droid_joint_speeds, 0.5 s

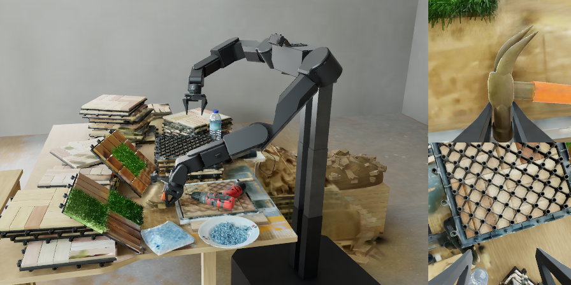R joints -54 80 75 -96 -63 42 39, 342 -378 249, 19 37 -91, 88 -47 0, 72. L joints 47 -2 -40 26 32 1 -48, 609 111 32, 34 -10 -93, -26 -97 1, 21. Camera 984 1687 878, -32 -88 -34, -94 34 0

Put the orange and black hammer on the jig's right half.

[0.00, 0.00, 0.00, 0.00, 0.00, 0.00, 0.00, 0.28, -0.05, -0.17, 0.03, 0.43, 0.01, 0.06, -0.31, 1.00]
